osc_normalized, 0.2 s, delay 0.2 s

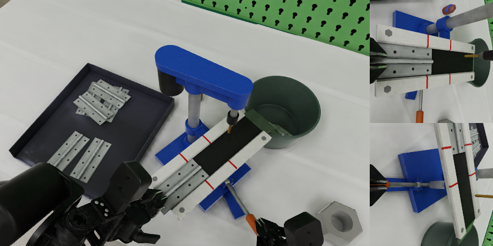R 409 -181 120, 49 59 -64, 77 -64 0, 0. L 350 34 169, 67 -27 -69, -38 -93 0, 9. Camera 216 -96 772, 46 23 -86, 45 -89 0

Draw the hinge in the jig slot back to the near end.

[0.000, 0.000, 0.000, 0.000, 0.000, 0.000, 1.00, 0.067, -0.031, 0.047, 0.081, 0.202, -0.002, 0.55]
